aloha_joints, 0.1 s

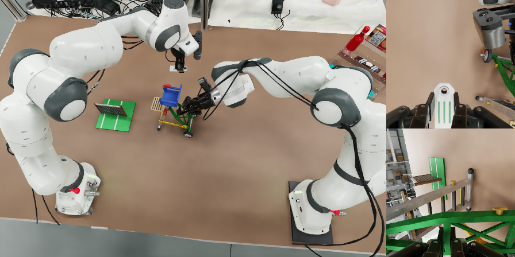R joints 26 34 28 -114 92 143 -42, 329 90 132, -26 85 -46, -6 -49 -87, 11. L joints -49 22 10 -97 -6 120 51, 506 96 232, 0 -4 -100, -100 -3 0, 30. Camera -186 -4 1162, 39 2 -92, 8 -100 1
[-0.859, 0.376, 0.178, -1.697, -0.100, 2.092, 0.893, 0.34, 0.449, 0.587, 0.487, -1.994, 1.608, 2.498, -0.726, 0.12]

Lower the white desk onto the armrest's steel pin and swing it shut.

[-0.878, 0.169, 0.133, -1.818, -0.017, 2.000, 1.174, 0.00, 0.449, 0.587, 0.487, -1.994, 1.608, 2.498, -0.726, 0.01]
